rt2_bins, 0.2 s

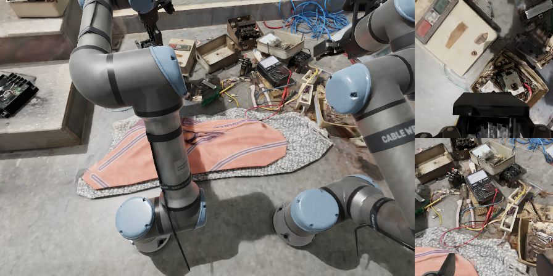R 374 -324 441, 52 -1 -85, -2 -100 0, 87. L 713 244 237, -1 0 -100, -88 -47 1, 59. Camera -162 40 942, 50 0 -87, -4 -100 -2

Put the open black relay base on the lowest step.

0 128 128 128 128 128 128 0 120 171 136 129 128 117 197
